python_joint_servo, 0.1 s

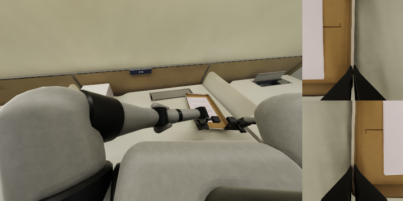R joints -17 63 -25 -42 1 -51 -69, 346 -497 36, 1 45 -89, 100 -5 -1, 3. L joints -26 -31 -79 -46 6 45 -27, 356 -323 37, -4 -45 -89, -100 5 1, 3. Torso joints 650. Base. Camera 63 62 642, 69 0 -72, 0 -100 0
right.servo_j([-0.299, 1.097, -0.437, -0.731, 0.014, -0.888, -1.210])
right.gripper.move(0.003)
left.servo_j([-0.457, -0.548, -1.370, -0.794, 0.105, 0.787, -0.466])
left.gripper.move(0.003)
torso.move(0.650)
base.move(0.000, 0.000, 0.000)

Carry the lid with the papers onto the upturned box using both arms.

right.servo_j([-0.367, 1.219, -0.641, -0.843, 0.159, -0.847, -1.170])
right.gripper.move(0.000)
left.servo_j([-0.525, -0.502, -1.365, -0.936, 0.175, 0.880, -0.458])
left.gripper.move(0.000)
